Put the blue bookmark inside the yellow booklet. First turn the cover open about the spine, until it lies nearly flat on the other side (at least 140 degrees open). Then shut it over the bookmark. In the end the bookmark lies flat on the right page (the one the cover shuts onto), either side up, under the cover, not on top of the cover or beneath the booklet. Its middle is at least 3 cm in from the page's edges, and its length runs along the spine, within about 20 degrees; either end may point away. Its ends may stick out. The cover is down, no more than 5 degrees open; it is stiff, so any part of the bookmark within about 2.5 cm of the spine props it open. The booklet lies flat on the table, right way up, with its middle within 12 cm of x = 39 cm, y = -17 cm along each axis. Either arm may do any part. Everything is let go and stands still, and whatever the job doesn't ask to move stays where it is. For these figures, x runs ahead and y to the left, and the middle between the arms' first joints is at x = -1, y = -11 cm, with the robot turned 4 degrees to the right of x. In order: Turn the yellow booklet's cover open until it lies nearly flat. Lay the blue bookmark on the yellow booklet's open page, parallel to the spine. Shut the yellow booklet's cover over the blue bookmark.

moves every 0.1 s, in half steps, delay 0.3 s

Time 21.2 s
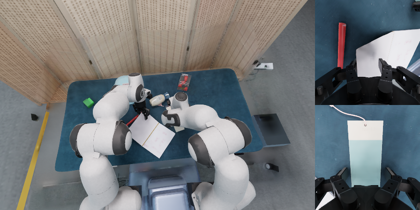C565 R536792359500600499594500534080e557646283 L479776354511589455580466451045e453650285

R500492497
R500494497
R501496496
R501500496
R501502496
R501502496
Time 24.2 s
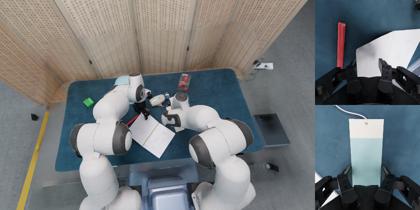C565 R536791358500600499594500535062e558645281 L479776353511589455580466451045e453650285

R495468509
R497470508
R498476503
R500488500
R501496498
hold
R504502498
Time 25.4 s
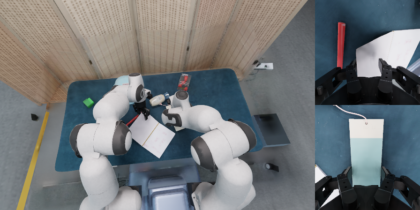C565 R536787359500600499594500535062e558643280 L479776353511589455580466451045e453650285

R496500505
R498500503
hold
hold
hold
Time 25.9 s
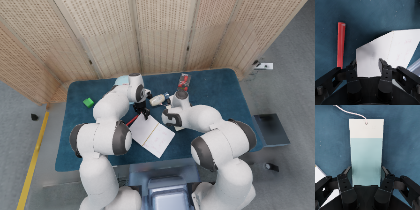C565 R536787359500600499594500535062e558643280 L479776353511589455580466451045e453650285

hold
R486484479503516500490
R472466458501530498490
R458462434501540498490
R452462413502544501490
R465470421502534501490
R471478418502536501490
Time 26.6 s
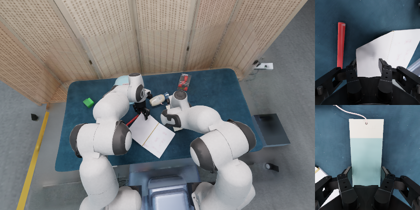C565 R532785357501600500597499523062e557642277 L479776353511589455580466451045e453650285

R472484419502540501490
R481488434502532501490
R475492429503534502490
R470494425506538502490
R476494437506532502490
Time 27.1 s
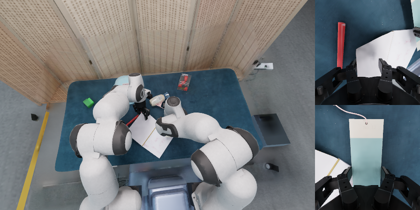C565 R523782343501600498600498499062e556638269 L479776353511589455580466451045e453650285

R469498432506534502490
R468500428505538504490
R475500442505532504490
R471506436506534502490
R467512433508538503490
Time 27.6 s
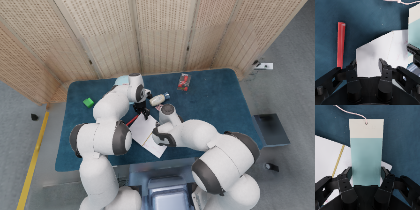C565 R517782333502600497598498480062e555636264 L479776353511589455580466451045e453650285

R474512443506532505490
R480520451505536504490
R486528460505542504490
R491528475505534504490
R496530486503522505490
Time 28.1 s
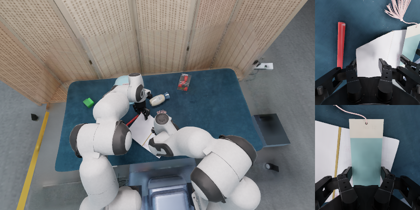C565 R510785320502600498590497457062e553635261 L479776353511589455580466451045e453650285

R499528494503512505490
R500524500503506505490
R500518500503504505519
R500514500502504504519
R498510499502502504519
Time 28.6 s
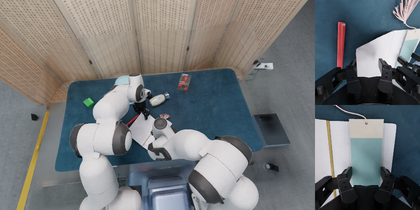C565 R509788317502600498584497446062e551636261 L479776353511589455580466451045e453650285

R497510500502502504512
R497510500
R500510500
R503508500
R504504501
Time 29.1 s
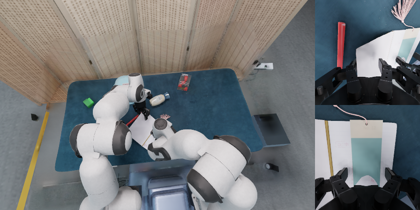C565 R508788317502600499583498445080e550636261 L479776353511589455580466451045e453650285

R503500502
hold
hold
hold
R498450499
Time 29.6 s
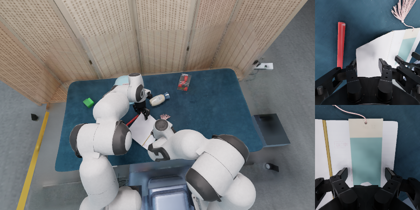C565 R509790317500600499583499444080e549637262 L479776353511589455580466451045e453650285

R498404499
R500406497
R504422495
R507452488
R512478484
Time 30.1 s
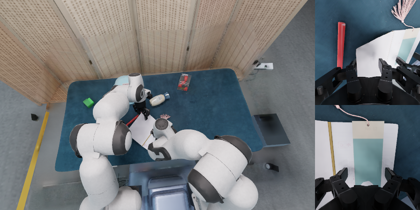C565 R508784319499600500584501446080e552635260 L479776353511589455580466451045e453650285

R514492483499504494500
R512494484499504494500
R509492489
R505490494
R501490498
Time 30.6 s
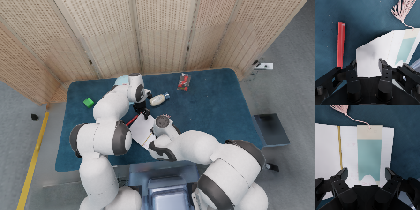C565 R508779318499600500584501445080e557632256 L479776353511589455580466451045e453650285

R500494500
R500498500
R500500500
hold
hold
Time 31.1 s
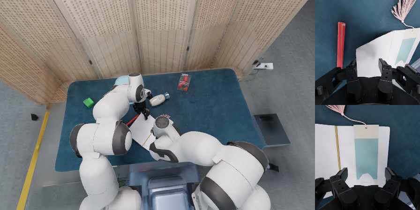C565 R509778317500600500583500444080e558631255 L479776353511589455580466451045e453650285

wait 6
R522488507
R543474514
R569466519 L502490504503504502500
R588462521 L502478507506506505500
R599460520 L504468508507510508500
R575470511 L503470505507508508500
